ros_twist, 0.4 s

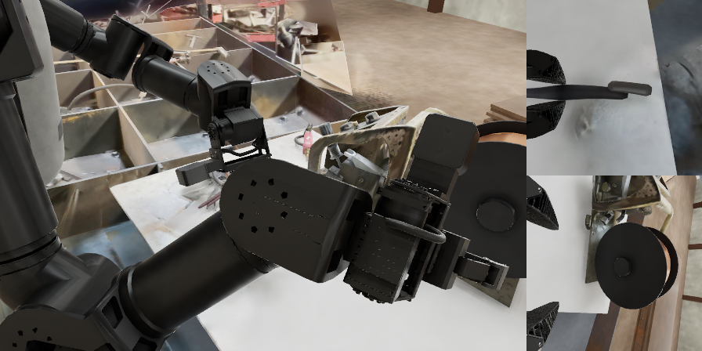R 491 -452 249, 77 30 -57, 38 -92 3, 92. L 384 -151 56, 0 -39 -92, -3 92 -39, 22. Camera 66 -740 641, 40 75 -52, 88 -47 0

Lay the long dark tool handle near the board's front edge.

right_twist: {linear: {x: 0.000, y: 0.000, z: 0.000}, angular: {x: 0.00, y: 0.00, z: 0.00}}
right_gripper: {position: 0.092}
left_twist: {linear: {x: 0.000, y: -0.004, z: -0.046}, angular: {x: 0.00, y: -0.01, z: 0.00}}
left_gripper: {position: 0.000}
